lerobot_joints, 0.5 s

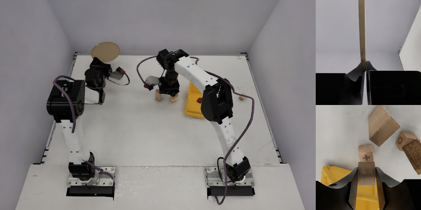R joints 31 139 128 -75 -8 -66, 405 -64 84, -4 17 -99, 98 22 0, 30. L joints 0 123 57 67 2 94, 562 340 159, 100 -1 -2, -2 0 -100, 5. Camera -115 15 870, 49 0 -87, 0 -100 0
{"right_j1.pos": 31.1, "right_j2.pos": 138.7, "right_j3.pos": 127.6, "right_j4.pos": -75.1, "right_j5.pos": -8.2, "right_j6.pos": -66.0, "right_grip.pos": 32, "left_j1.pos": 0.1, "left_j2.pos": 123.0, "left_j3.pos": 56.6, "left_j4.pos": 67.0, "left_j5.pos": 1.6, "left_j6.pos": 94.3, "left_grip.pos": 5}

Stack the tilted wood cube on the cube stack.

{"right_j1.pos": 31.4, "right_j2.pos": 139.9, "right_j3.pos": 127.1, "right_j4.pos": -74.4, "right_j5.pos": -8.5, "right_j6.pos": -67.1, "right_grip.pos": 20, "left_j1.pos": 0.1, "left_j2.pos": 123.0, "left_j3.pos": 56.6, "left_j4.pos": 67.0, "left_j5.pos": 1.6, "left_j6.pos": 94.3, "left_grip.pos": 0}
